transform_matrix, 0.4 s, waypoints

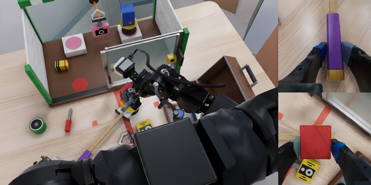R 307 -33 109, 43 28 -86, 55 -84 0, 40. L 171 181 24, 45 -71 -54, -84 -54 0, 20. Camera -51 66 787, 45 -16 -88, -34 -94 0
right matrix: 0.719 0.549 0.427 0.307 0.470 -0.836 0.284 -0.033 0.513 -0.004 -0.859 0.109; gripper: 0.040
left matrix: 0.291 -0.843 0.453 0.171 -0.454 -0.538 -0.710 0.181 0.842 0.001 -0.540 0.024; gripper: 0.020

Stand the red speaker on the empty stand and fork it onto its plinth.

right matrix: 0.723 0.550 0.417 0.306 0.472 -0.835 0.283 -0.033 0.504 -0.007 -0.864 0.096; gripper: 0.028
left matrix: 0.293 -0.843 0.452 0.170 -0.455 -0.538 -0.709 0.181 0.841 0.002 -0.541 0.024; gripper: 0.007
